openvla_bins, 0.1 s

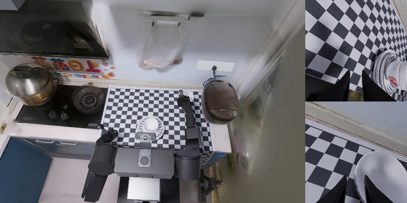R 240 -30 1497, -8 -36 93, 95 -32 -4, 28. L -270 224 1293, 28 -17 95, 72 -62 -32, 19. Camera 1345, 0 -52 -85

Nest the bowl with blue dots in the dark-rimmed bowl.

128 126 132 128 128 128 74 128 128 128 128 128 128 51
